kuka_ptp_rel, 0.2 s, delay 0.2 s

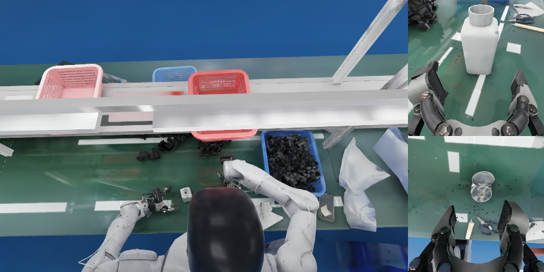R joints -26 -60 12 -90 -24 54 82, 392 -109 70, 1 0 -100, 9 -100 0, 67. L joints 87 -47 -64 -73 95 -45 50, 315 195 62, 34 -93 -17, -94 -34 0, 101. Camera 64 23 1325, 44 1 -90, -1 -100 -2

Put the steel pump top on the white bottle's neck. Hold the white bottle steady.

R: PTP_REL {A1 0.23, A2 0.05, A3 -1.51, A4 0.75, A5 2.64, A6 -0.17, A7 -2.71}
R: GRIP(65.5)
L: PTP_REL {A1 -1.59, A2 -0.22, A3 2.53, A4 0.45, A5 -1.43, A6 1.07, A7 -0.77}
L: GRIP(89.8)
